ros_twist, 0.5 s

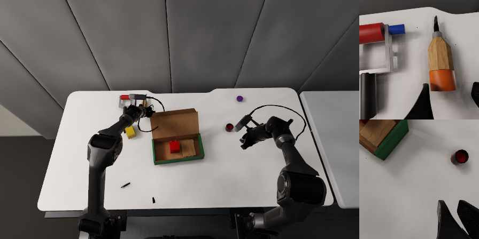R 345 -288 152, 24 25 -94, 72 -69 0, 21. L 559 190 34, 57 -4 -82, -7 -100 0, 53. Camera -46 5 1025, 49 -1 -87, 0 -100 1

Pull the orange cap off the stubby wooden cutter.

right_twist: {linear: {x: 0.000, y: 0.000, z: 0.000}, angular: {x: 0.00, y: 0.00, z: 0.00}}
right_gripper: {position: 0.022}
left_twist: {linear: {x: 0.015, y: -0.005, z: -0.021}, angular: {x: 0.00, y: 0.00, z: 0.00}}
left_gripper: {position: 0.053}
